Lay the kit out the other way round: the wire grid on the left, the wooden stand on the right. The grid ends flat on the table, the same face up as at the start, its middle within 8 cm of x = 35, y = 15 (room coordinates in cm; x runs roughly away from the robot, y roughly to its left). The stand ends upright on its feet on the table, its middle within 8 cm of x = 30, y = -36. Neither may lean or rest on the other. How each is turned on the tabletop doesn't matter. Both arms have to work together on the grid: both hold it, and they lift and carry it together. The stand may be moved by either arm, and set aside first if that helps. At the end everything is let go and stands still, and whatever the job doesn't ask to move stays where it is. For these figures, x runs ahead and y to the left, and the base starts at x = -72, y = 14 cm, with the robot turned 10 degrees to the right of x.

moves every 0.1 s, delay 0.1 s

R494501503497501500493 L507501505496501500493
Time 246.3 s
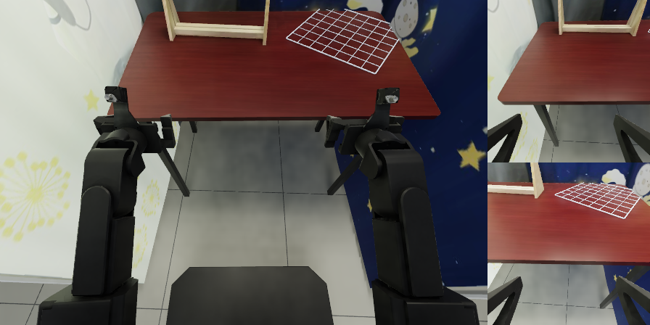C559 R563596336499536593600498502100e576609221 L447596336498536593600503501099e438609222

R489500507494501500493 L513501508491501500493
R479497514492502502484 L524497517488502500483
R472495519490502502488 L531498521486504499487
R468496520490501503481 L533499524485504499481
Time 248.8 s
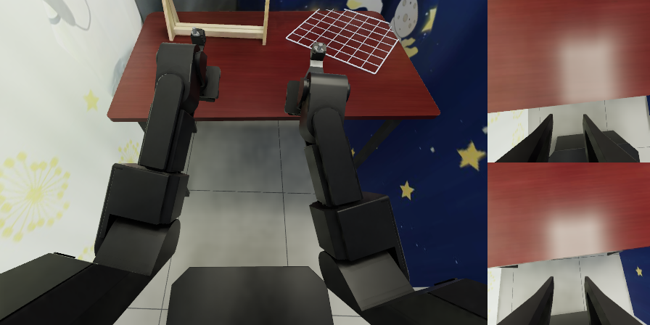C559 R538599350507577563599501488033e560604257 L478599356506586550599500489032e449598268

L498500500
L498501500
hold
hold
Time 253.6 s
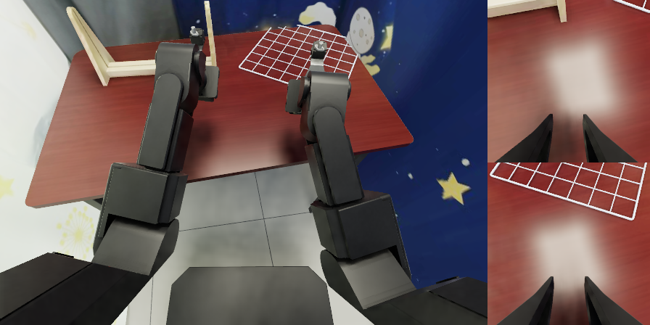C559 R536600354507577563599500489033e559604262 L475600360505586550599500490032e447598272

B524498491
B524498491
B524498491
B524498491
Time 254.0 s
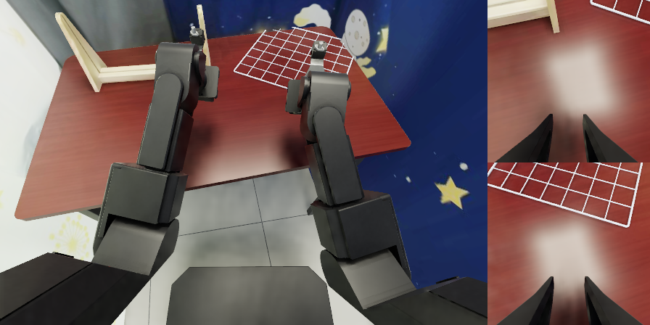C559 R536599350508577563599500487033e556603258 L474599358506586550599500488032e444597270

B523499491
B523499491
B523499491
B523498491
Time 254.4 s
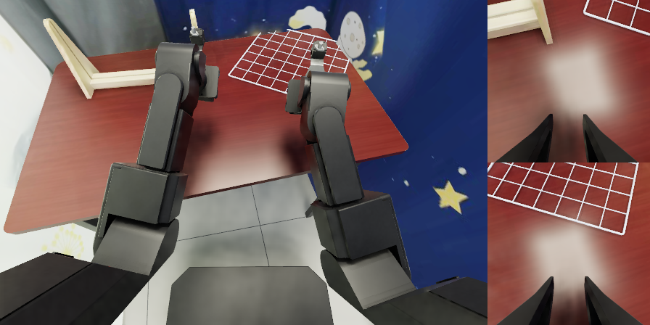C559 R535599358508577563599500488033e556603266 L473598365506586550599500489032e444597277

B523498491
B524498492
B524498492
B524498491
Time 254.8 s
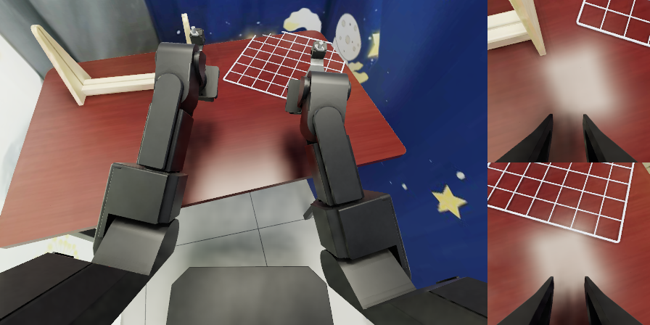C559 R538597353508577563599500488033e559601261 L476596360506586550599500489032e447595272

B524499491
B523499491
B523499491
B523499491
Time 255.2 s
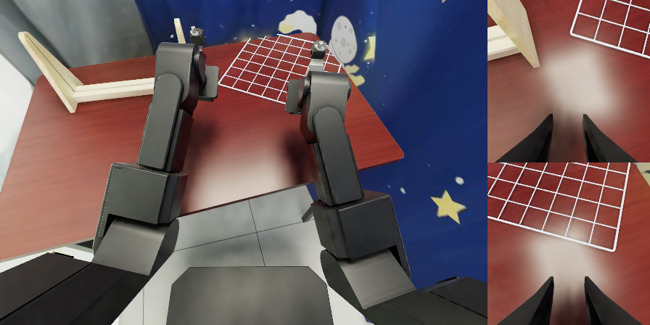C560 R537598352507577563599500489033e559603260 L475598358505586550599500490032e447597270

B523498491
B523498491
B524498491
B524498491
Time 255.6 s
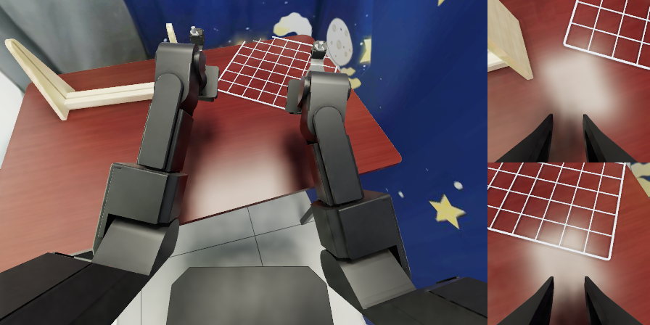C560 R538599357507577563599500488033e560604265 L476599364505586550599500489032e448598276

B524499491
B524499491
B523499492
B523499492
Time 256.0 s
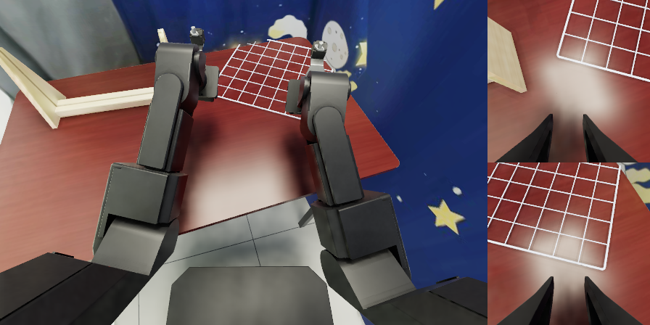C560 R540595350507577563599500489033e562599258 L478595356505586550599500490032e450594268

B523499491
B523499491
B524498491
B524498491
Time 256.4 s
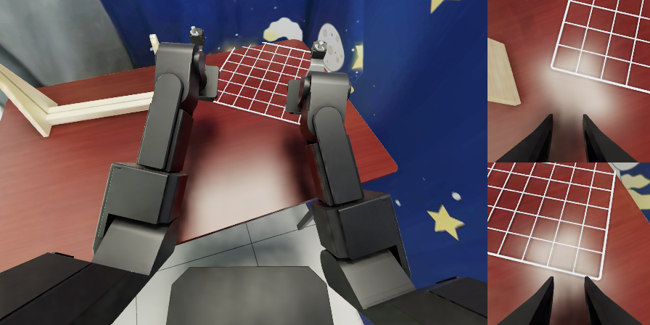C559 R537599352508577563599500487033e558603260 L475599359506586550599500489032e447597272

B524498491
B524499491
B523499491
B523499491
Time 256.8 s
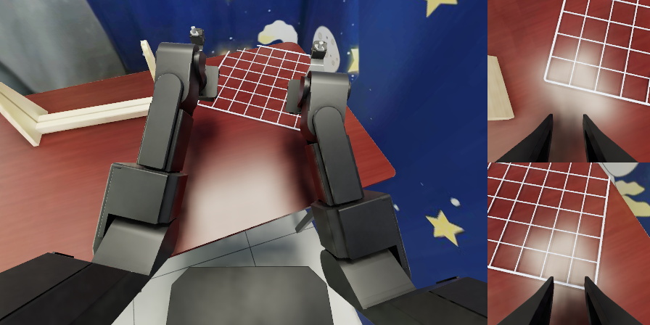C559 R539599350508577563599500487033e560603258 L477598358506586550599500489032e448597270

B523499491
B523499491
B524499491
B524499491
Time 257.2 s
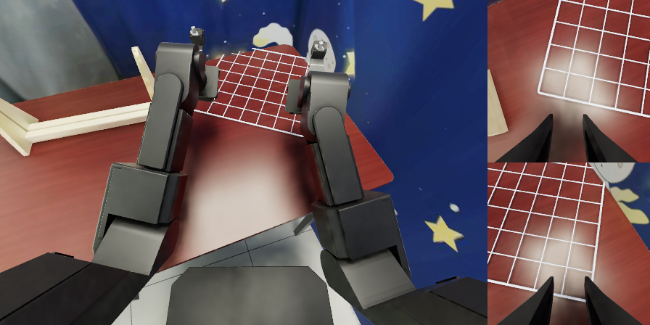C560 R537600351508577563599500488033e559604259 L476600358506586550599500489032e447598271

B524499492
B523499492
B523499491
B523499491
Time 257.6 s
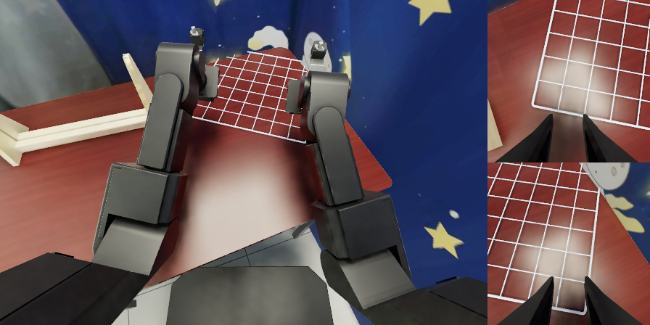C559 R537601355508577563599500488033e558605263 L475600362506586550599500489032e446599275

B523499491
B524499491
B524499491
B524499491
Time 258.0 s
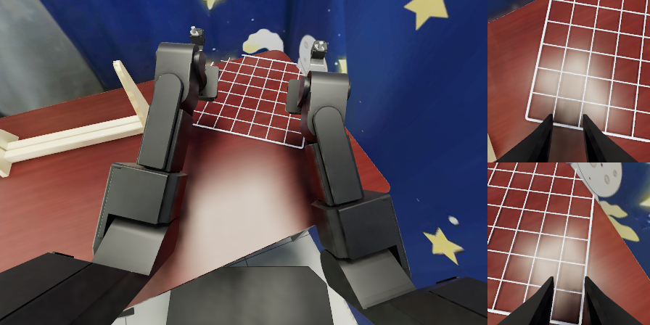C560 R539598353507577563599500488033e560602260 L477597359505586550599500489032e448596271

B519499494
B513499497
B509500498
B506500499
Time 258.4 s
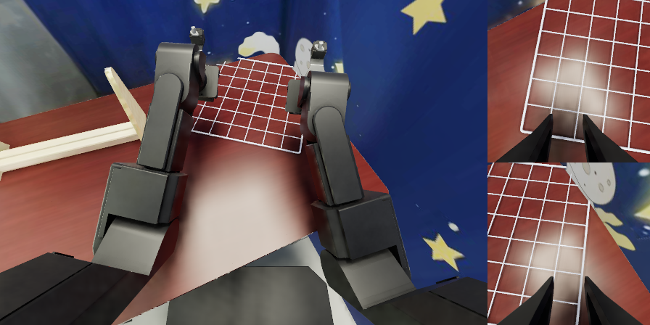C559 R539599352508577563599500487033e560603259 L478599359506586550599500489032e449597271

hold
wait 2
R499505509501501500500 L500504512499501500500
R499509517501503500500 L501509523499503500500
R497514522498504500500 L500511532499504500500
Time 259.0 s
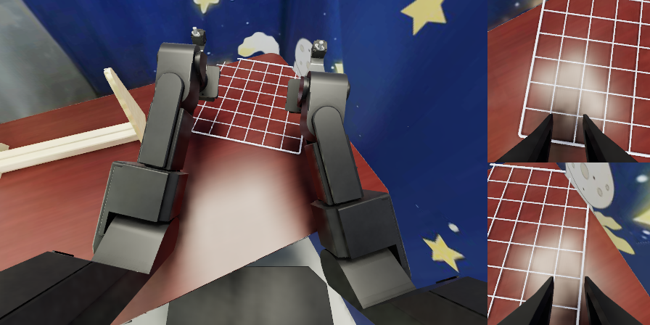C560 R534602352509576565599500487033e555604259 L473602360507586550599500487032e443597270

R495515525498504500500 L498513534498504500500
R494514525499504501500e497490520 L494516533497503501500e489480525
R496516523498505500500e500489521 L492516533497502501500e488478526
R496516524498503498500 L491517534498503503500
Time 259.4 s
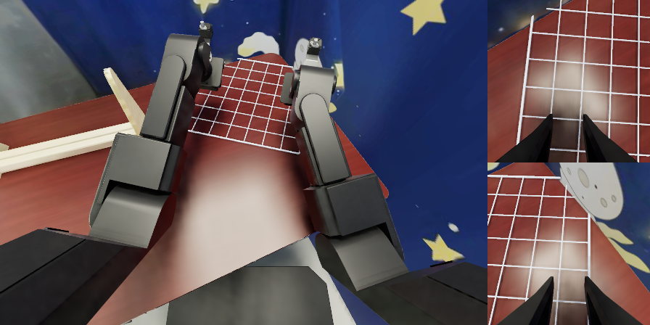C560 R533606362512576564598502479033e553601265 L473607373511586549598499481032e442590279

R497517524498503499500 L496517533498504501500
R497521518498503500500 L497521525497503501500
R494523512498502501500e499493511 L496523517497501501500
R494523508497502502500e502494510 L498522511497501501500
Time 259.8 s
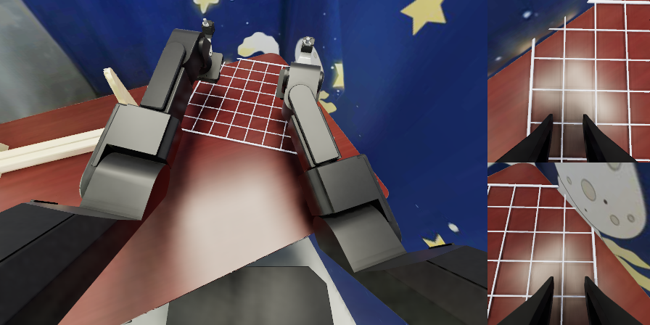C560 R533612370515576563597502474033e552598271 L473613385512587549597500476032e441583287

R497514506 L500516507
R501512503 L500511504
R501513501 L502509502
R500514499 L503510500
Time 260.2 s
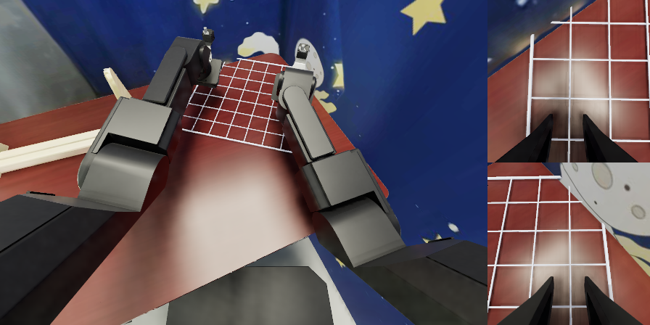C560 R532616372516576563597501474033e553597273 L471618386511587547597500476032e441581289

R500514498e509498502 L503508500
R500514498e510498503 L504507500
R504510500500499497500 L504506500
R503508500 L504506499
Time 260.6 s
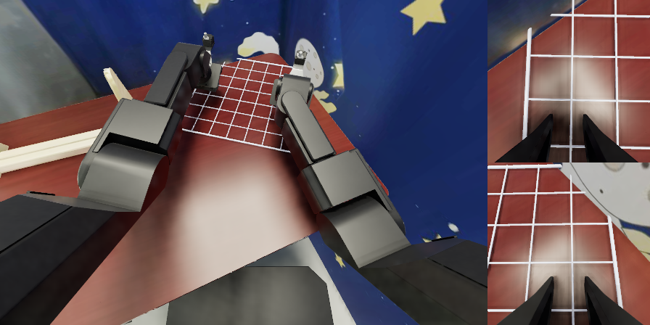C560 R532620372516576563597501474033e554596273 L471621387511587547597500476032e441581289

R500510499 L505508499
R500510498 L505507499e499497502
R500508497e505498502 L505506498e499497502
R499505497e505498502 L501506497
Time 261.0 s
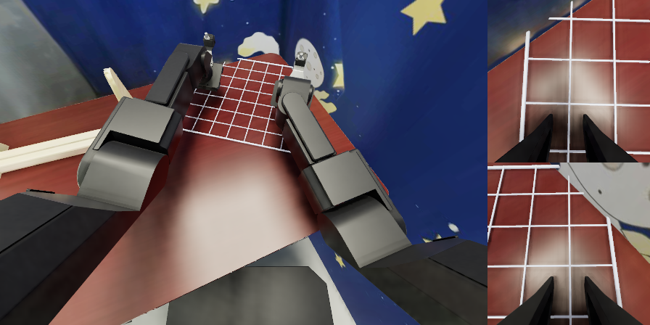C560 R532621372516575564596502473033e555596273 L473621387512587548597500475032e441580290

R500505498 L499506497
R500505498 L499506497
R500505498 L500505497
R500504498 L500506497
R500504499 L500505498
R501503499 L499505497
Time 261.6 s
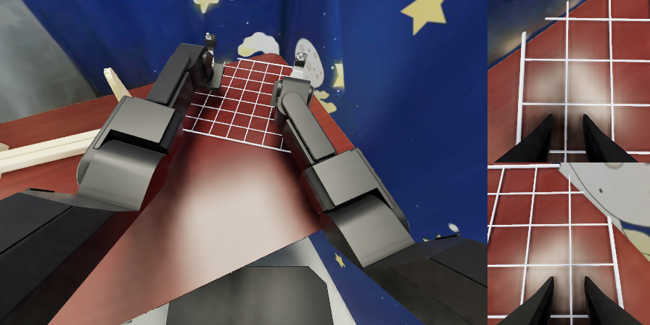C560 R532621372516575564597501474033e556596274 L473621387512587548597500475032e441580290

R500503499 L499506497
R501503499 L499504498
R500503499 L499503497
R501503499499500500468 L499503498499500501468
R500503499499500500468 L500503498499500500468
R498503499499500500483 L501503498499501500483
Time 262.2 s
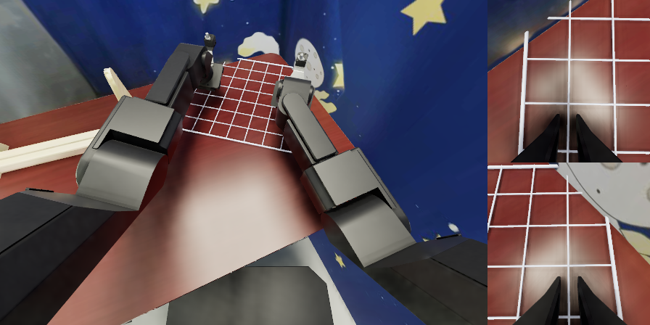C560 R532621372516575564597501475002e556596274 L472621387512587548597500475002e441580290

R498503499 L501504498
R499503499 L501503498
R501503499 L500503498
R501490499 L500490498
R500477499 L501477498
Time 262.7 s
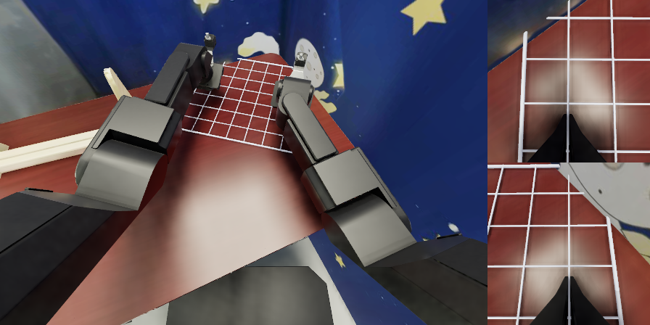C560 R532621371517578560597500474003e557595274 L472621386511589545597500475002e440580290

R498465501 L502465502
R499456505504499500499e512489514 L503455506504500499498
R499461509506499500499e510489513 L503462509506500498498
R499471511507499500499 L503471511506501498498
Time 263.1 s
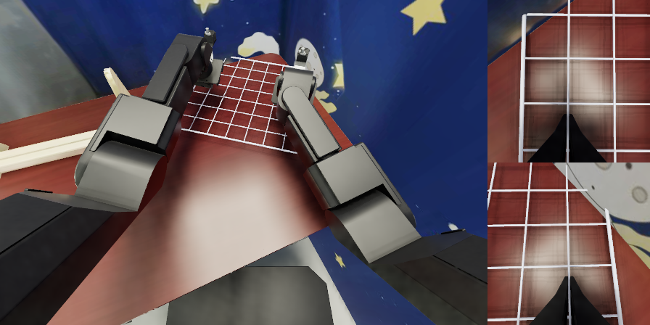C560 R533614370517579559596498474003e558594276 L473614385511589543597500475002e440580290

R497483506505499501499 L500483507504500499498
R496486504504499500499 L500487505503500499498
R496486504504499501499 L500487505503500499498
R496487504503499501499 L500487505503500499498
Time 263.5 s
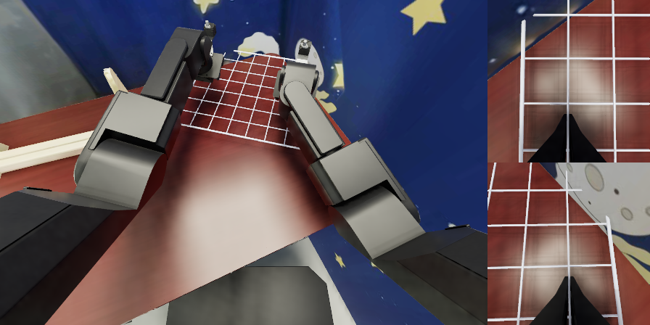C560 R533613370517578560596499473003e559593277 L473613385511589545597501475002e440579290

R497488503503500500499 L500489504
R497490503 L501491504
R498494502 L501494502
R499497501 L501497501
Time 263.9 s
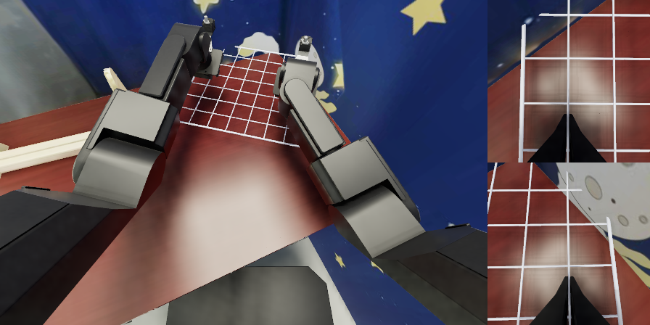C560 R533610371517577561596500474003e559593278 L472610386511588546597501475002e440579290

R500499500
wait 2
R502497490500499500499 L502497488
R505493480500498500499 L504493476500498500498
R507494471501497500499 L508494466
